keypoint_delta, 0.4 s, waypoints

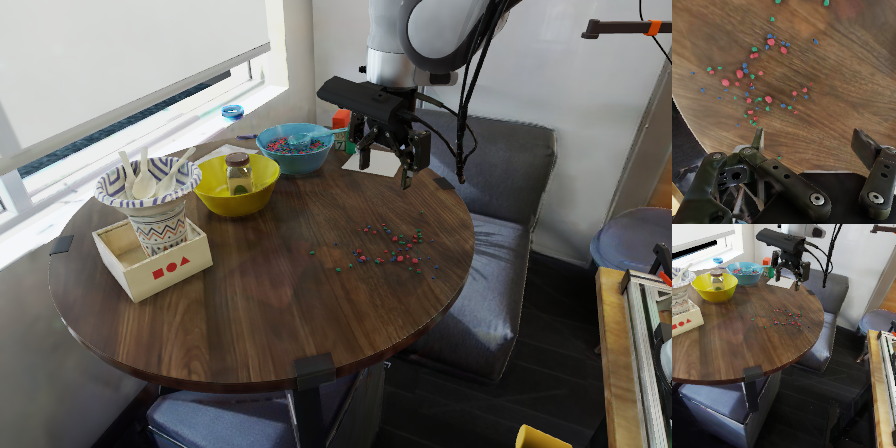R 79 361 656, -3 100 0, -70 -3 71, 88. Camera 465, 0 57 82, 100 1 0

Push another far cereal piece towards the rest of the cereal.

done
